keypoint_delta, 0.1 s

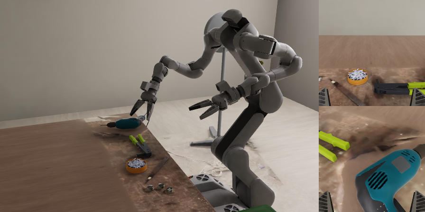R -121 771 1928, -39 74 -55, -81 2 59, 119. L 184 618 1595, -89 34 -30, -32 0 95, 119. Camera 840, 0 34 94, 100 0 0

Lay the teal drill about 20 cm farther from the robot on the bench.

R486520492497502502498498504
